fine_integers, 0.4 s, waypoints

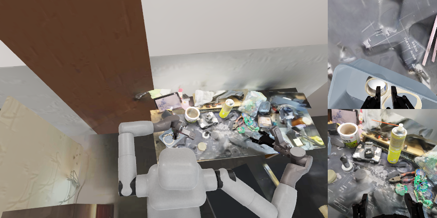R 263 -557 257, 71 37 -60, 48 -88 2, 70. L 372 -58 35, -3 -6 -100, -89 46 0, 20. Camera -94 43 1344, 49 -1 -87, -7 -100 -2
26261,-55722,25658,-25595,-6670,-12838,7020,37161,-5848,3537,16058,-26389,520,1973

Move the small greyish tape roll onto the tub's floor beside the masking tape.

26261,-55722,25658,-25595,-6670,-12838,7020,36979,-5959,1763,16059,-26377,513,2000
